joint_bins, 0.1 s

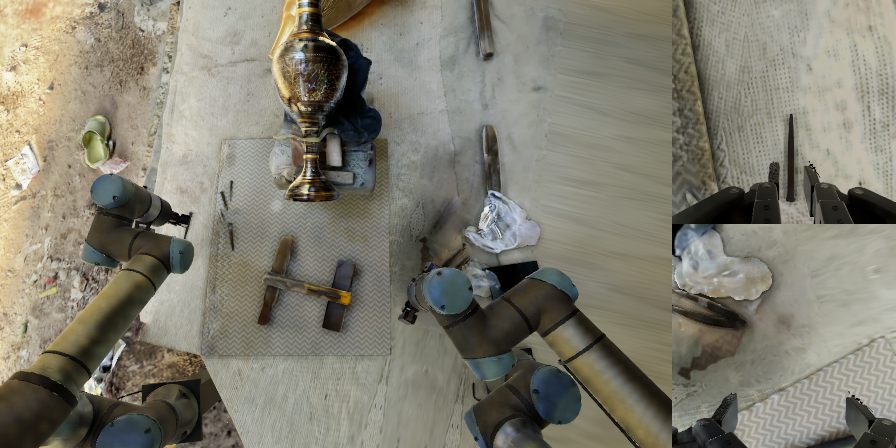R joints 117 -105 125 -109 -91 -27, 253 -200 192, -2 -2 -100, -82 58 0, 87. L joints 72 -72 115 -132 -93 -1, 526 425 57, -2 -5 -100, 29 96 -5, 22. Camera 268 -10 1104, 19 -2 -98, -10 -99 0

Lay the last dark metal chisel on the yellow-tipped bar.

128 128 128 128 128 128 254 129 132 129 123 127 129 64
